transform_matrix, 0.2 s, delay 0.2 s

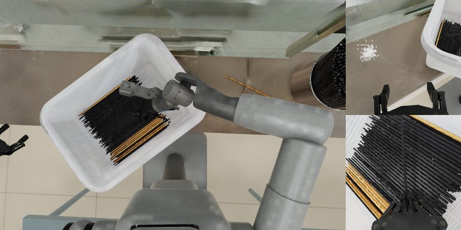R 330 138 57, -18 58 -79, 92 -18 -34, 5. L 252 543 167, 71 -39 -59, -46 -89 4, 72. Camera 295 -6 837, 3 2 -100, 1 -100 -2
right matrix: 0.339 0.924 -0.176 0.330 0.792 -0.179 0.584 0.138 0.508 -0.337 -0.793 0.057; gripper: 0.005
left matrix: 0.537 -0.458 0.709 0.252 -0.240 -0.888 -0.392 0.543 0.809 0.040 -0.587 0.167; gripper: 0.072

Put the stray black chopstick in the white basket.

right matrix: 0.310 0.940 -0.142 0.343 0.819 -0.188 0.541 0.126 0.482 -0.284 -0.829 0.049; gripper: 0.000
